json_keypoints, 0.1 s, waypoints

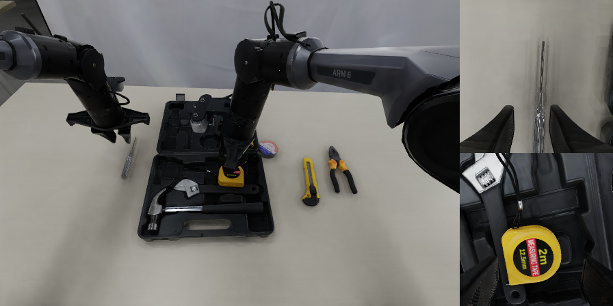R 343 -44 92, 1 14 -99, 98 -20 -2, 64. L 416 225 68, 19 4 -98, 9 -100 -2, 27. Camera 17 -23 472, 66 -3 -75, 0 -100 4
{"right": {"points": [341.3, -60.5, 211.2, 301.4, -35.7, 93.1, 383.7, -52.2, 91.7]}, "left": {"points": [392.6, 220.2, 186.0, 418.1, 201.7, 67.9, 413.9, 248.0, 68.9]}}

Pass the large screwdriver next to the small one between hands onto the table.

{"right": {"points": [354.7, -69.4, 216.1, 328.3, -38.9, 97.1, 396.9, -69.1, 97.7]}, "left": {"points": [391.6, 221.3, 197.4, 420.1, 201.7, 80.2, 415.9, 248.0, 80.7]}}
